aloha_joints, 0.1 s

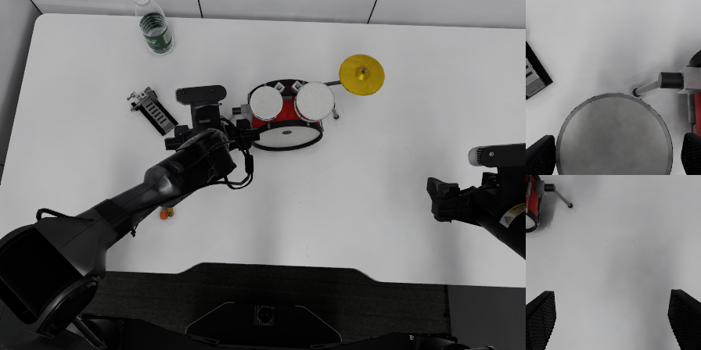R joints 10 60 -55 0 55 0, 268 -265 274, 56 11 -82, 16 -99 -2, 76. L joints -40 105 -69 37 43 -72, 384 127 117, 49 11 -87, 19 -98 -1, 83. Camera 100 16 864, 27 2 -96, 6 -100 0
[-0.695, 1.826, -1.213, 0.649, 0.752, -1.259, 0.84, 0.175, 1.051, -0.960, 0.001, 0.961, 0.001, 0.76]

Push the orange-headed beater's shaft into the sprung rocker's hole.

[-0.731, 1.721, -1.181, 0.605, 0.838, -1.234, 0.85, 0.175, 1.051, -0.960, 0.001, 0.961, 0.001, 0.76]
